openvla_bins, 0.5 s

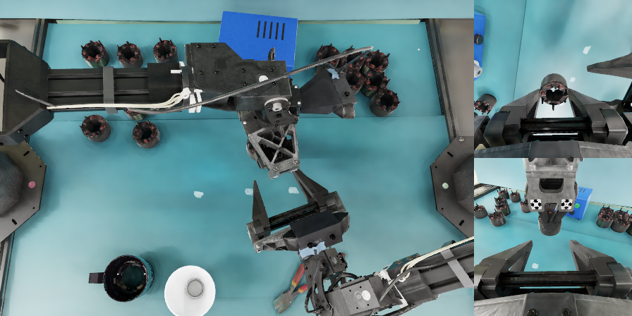R 66 38 594, -33 -81 48, 94 -33 9, 64. L 44 -25 603, 1 28 96, 34 90 -26, 46. Camera 677, 0 -28 -96

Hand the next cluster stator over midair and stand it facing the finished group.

128 128 128 128 128 128 255 128 128 128 128 128 128 78
